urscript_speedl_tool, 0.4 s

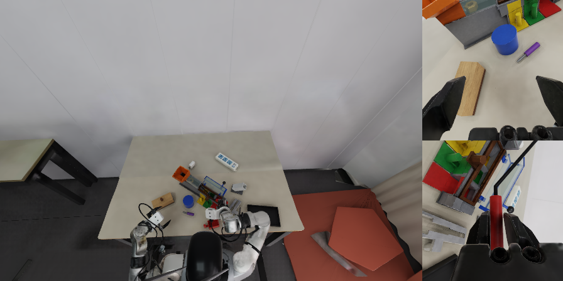R 24 928 342, -18 61 77, -6 -79 61, 15. L -279 961 289, 47 57 68, 61 34 -71, 82. Camera 1093, -2 76 65, 100 3 0

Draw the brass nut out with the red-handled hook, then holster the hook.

speedl(in_tool([-0.021, -0.033, 0.067, -0.31, -0.24, -0.54]), a=5) # right
rq_move(255) # right
speedl(in_tool([0.000, 0.000, 0.000, 0.00, 0.00, 0.00]), a=5) # left
rq_move(0) # left
